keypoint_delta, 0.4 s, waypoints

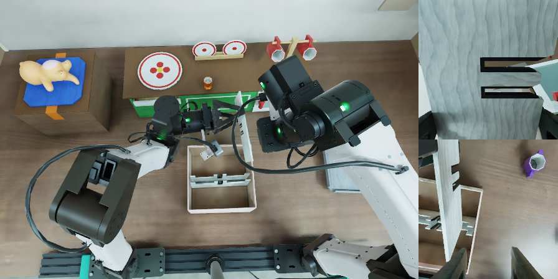R 144 519 202, -4 97 25, 98 -1 19, 30. L 73 588 287, 99 1 16, -5 97 23, 77. Camera 791, 0 94 35, 100 0 0

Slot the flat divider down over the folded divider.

R500500500504500501495500499 L526494501499491505498504505
